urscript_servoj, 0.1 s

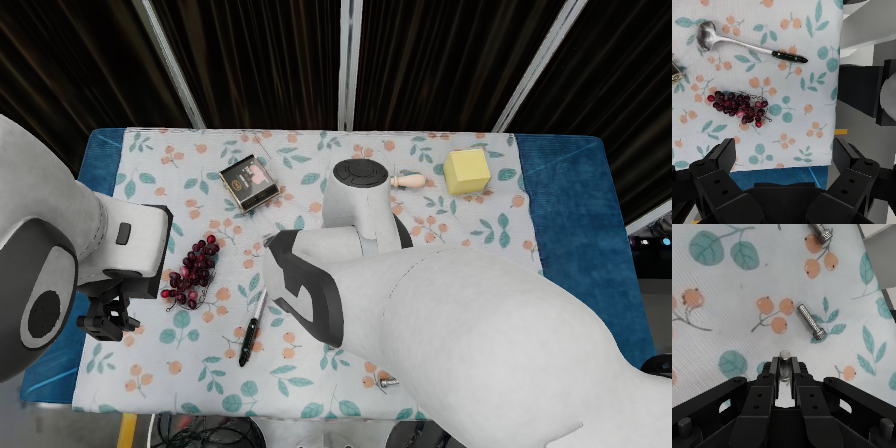R joints 47 16 -17 -136 23 136 86, 370 -7 68, -30 6 -95, -82 49 29, 9. L joints 1 -40 -1 -154 0 113 45, 325 251 308, -3 1 -100, -100 0 3, 85. Camera 192 -3 869, 38 1 -92, 4 -100 1
servoj([0.8183, 0.2767, -0.2970, -2.3769, 0.4012, 2.3661, 1.4991]) # right
rq_move(227) # right
servoj([0.0092, -0.7023, -0.0116, -2.6920, 0.0032, 1.9656, 0.7862]) # left
rq_move(0) # left

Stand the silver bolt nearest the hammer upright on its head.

servoj([0.8500, 0.3485, -0.3211, -2.2623, 0.3199, 2.2196, 1.6905]) # right
rq_move(255) # right
